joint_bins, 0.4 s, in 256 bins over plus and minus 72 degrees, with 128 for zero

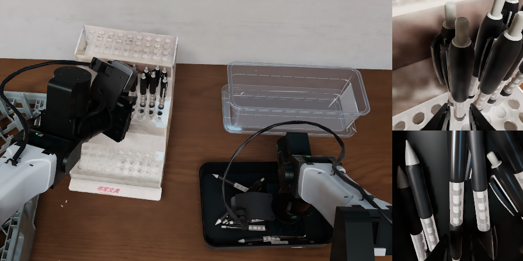R joints 0 107 62 -43 -1 -89, 320 -257 27, 3 1 -100, 100 -3 3, 16. L joints -19 108 73 7 16 7, 506 37 194, 72 -52 -46, -58 -82 1, 15. Camera 2 -7 879, 53 -10 -84, -4 -100 9

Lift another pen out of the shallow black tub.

128 132 128 128 128 128 44 125 93 94 132 123 100 75
